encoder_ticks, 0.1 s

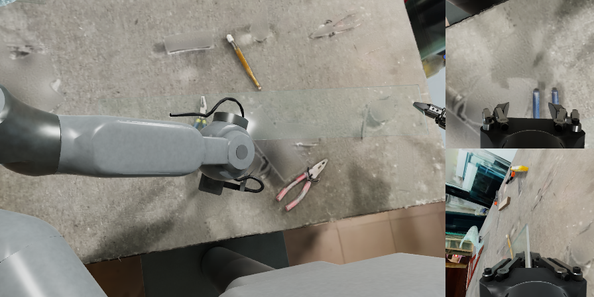R joints 50 -10 -131 73 115 -25 -60, 360 -471 143, 65 66 -38, -5 -46 -89, 10. L joints -20 -58 93 -115 41 -14 57, 300 60 57, 5 -6 -100, 37 93 -4, 69. Camera 178 182 867, 18 -19 -96, -16 -97 16
2619,1932,556,2883,3351,1763,1369,10,1821,1386,3102,736,2518,1885,2695,69

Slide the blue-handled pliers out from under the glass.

2619,1932,556,2883,3351,1763,1369,5,1829,1401,3097,740,2522,1889,2707,69
